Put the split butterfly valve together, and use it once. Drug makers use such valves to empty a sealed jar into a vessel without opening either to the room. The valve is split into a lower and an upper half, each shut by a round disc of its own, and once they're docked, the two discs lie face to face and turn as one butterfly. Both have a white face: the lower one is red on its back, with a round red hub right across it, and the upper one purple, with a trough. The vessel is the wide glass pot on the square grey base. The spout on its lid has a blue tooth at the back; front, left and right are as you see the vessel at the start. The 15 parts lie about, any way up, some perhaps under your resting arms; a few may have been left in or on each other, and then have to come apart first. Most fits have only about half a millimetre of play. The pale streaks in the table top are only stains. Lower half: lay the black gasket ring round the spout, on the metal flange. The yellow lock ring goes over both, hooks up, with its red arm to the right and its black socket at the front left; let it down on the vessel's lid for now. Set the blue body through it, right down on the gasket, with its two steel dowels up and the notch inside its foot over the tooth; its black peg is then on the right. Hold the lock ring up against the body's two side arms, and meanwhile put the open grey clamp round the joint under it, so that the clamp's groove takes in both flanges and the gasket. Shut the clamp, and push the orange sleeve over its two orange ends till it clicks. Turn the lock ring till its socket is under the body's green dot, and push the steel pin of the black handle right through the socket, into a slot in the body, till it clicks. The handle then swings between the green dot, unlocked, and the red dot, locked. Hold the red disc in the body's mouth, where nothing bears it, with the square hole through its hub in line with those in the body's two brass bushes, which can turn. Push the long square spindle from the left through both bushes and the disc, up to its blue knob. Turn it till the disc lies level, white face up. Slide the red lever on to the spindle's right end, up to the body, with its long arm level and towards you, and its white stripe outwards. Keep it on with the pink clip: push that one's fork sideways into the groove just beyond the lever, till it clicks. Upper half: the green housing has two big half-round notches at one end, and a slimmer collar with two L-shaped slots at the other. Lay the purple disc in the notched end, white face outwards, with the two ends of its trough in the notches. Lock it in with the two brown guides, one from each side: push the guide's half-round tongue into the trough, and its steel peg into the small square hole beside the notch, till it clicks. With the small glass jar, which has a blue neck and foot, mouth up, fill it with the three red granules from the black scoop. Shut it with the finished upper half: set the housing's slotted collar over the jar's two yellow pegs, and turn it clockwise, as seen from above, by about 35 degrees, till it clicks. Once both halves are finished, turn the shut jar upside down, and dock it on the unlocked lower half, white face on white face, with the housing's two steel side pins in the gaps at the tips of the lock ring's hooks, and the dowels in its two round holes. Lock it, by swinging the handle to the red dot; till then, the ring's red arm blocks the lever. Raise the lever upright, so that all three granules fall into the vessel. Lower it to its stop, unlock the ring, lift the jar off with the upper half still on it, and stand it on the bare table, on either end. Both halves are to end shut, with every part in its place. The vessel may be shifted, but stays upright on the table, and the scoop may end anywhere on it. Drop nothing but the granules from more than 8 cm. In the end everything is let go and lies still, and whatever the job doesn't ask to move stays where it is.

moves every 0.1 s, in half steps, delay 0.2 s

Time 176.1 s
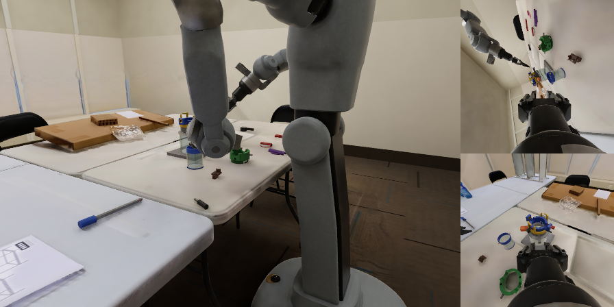C517 R482556556430571498498501600031e597483623 L470551488474520594475593473034e484454379

L507502487501496486500e505492497
L504502489501494486500
L504502491502496488500
L506500491502496490500
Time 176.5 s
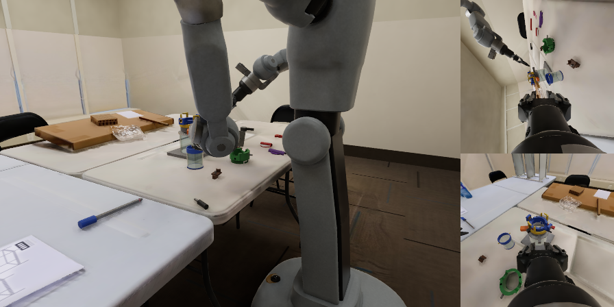C517 R482556556430571498498501600031e597483623 L471552485473523594486595473034e484452380

L502502490502496492500
L505500495502498492500
L503500494502498492500
L503502493502498492500
